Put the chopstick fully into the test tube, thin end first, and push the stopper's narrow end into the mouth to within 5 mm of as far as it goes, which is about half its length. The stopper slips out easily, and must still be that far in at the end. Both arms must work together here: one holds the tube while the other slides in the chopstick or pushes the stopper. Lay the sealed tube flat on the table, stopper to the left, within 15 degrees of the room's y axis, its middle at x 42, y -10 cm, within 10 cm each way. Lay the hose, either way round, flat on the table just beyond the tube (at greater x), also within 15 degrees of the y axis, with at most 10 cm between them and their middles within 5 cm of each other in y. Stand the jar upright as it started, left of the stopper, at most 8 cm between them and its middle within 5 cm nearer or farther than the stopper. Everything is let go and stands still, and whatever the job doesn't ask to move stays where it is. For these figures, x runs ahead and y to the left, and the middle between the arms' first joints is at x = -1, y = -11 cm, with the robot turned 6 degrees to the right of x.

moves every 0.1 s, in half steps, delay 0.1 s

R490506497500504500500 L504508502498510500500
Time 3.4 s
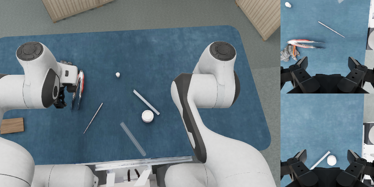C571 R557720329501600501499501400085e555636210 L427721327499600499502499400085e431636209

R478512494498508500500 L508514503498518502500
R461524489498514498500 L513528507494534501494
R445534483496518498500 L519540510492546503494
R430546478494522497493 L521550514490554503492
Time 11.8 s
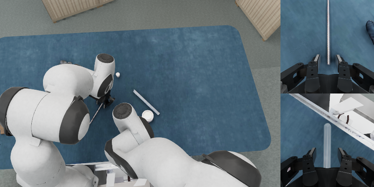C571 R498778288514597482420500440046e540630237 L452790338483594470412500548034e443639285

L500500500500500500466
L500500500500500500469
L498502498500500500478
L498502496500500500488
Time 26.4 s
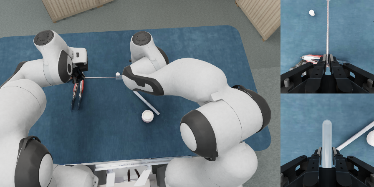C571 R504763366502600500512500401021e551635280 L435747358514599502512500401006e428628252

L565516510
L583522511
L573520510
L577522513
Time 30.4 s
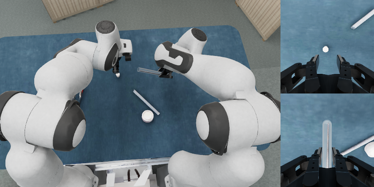C571 R528764371465593496510499400021e562635280 L473763378503600500511500401039e442637282

R510498497498496524490 L493550511
R504496500500496522490 L493538509
R496494502501498516490 L493520509
R494494501501498516490 L493514509
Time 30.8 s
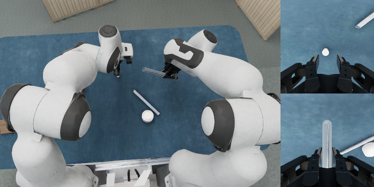C571 R532765370457590494510499401021e565636281 L473772378502600499512499401039e444641287

R494494499501496514490 L493512509
R496492500501496514490 L493512509
R498492500501496514490 L493516507
R500492500501498514490 L493518507
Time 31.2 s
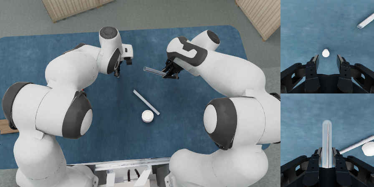C571 R533765371453588494510499401021e567636281 L473775378502600499512499401039e444642289

R500494500501498514490 L493518507
R498494500501498512490 L493512507
R494494499501498512490 L493506507
R492492501501498510490 L493500507
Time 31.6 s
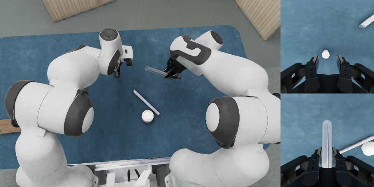C571 R534765371451587494510498401021e568637282 L473777378502600499512499401039e445643290

R490492501503496508490 L495496508
R490492499503496508490 L493496507
R490492499501498508490 L496498506
R490492499501498506490 L496498504
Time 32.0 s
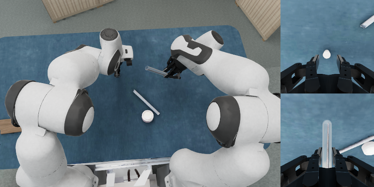C571 R534765371450586494510499401021e569637282 L473777379501600500512500401039e445643291

R492492499501498506490 L496500502
R492492499501498506490 L496500502
R492492497501498506490 L496500502
R492492497501498506490 L496500502
R492492497501498506490 L496500502
R492492497501498506490
R492492497501498506490
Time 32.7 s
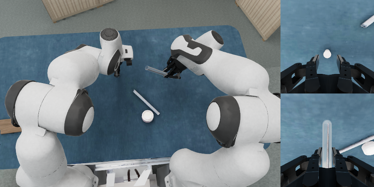C571 R534765371450586494510499401021e569637282 L473777379501600500512500401039e445643291

R494494497501498506490
R496496498
hold
hold
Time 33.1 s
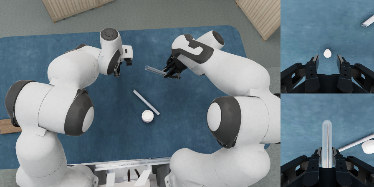C571 R533764371448585494511499401021e569637282 L473777379501600500512500401039e445643291

hold
hold
hold
hold
